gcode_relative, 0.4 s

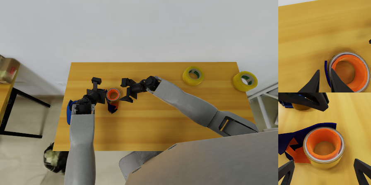R 507 -38 81, 41 74 -53, 86 -51 -6, 89. L 563 58 107, 52 -48 -71, -68 -74 0, 16. Base. Head -29 68. Camera 184 24 852, 33 -18 -93, -50 -87 0

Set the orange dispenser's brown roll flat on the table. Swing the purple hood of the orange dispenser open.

T1 G91 G1 X4.5 Y11.3 Z-25.4 A-0.1 B-0.1 C0.1 S89.4
T2 G91 G1 X9.1 Y-4.4 Z-22.0 A0.1 B-0.3 C0.2 S16.4
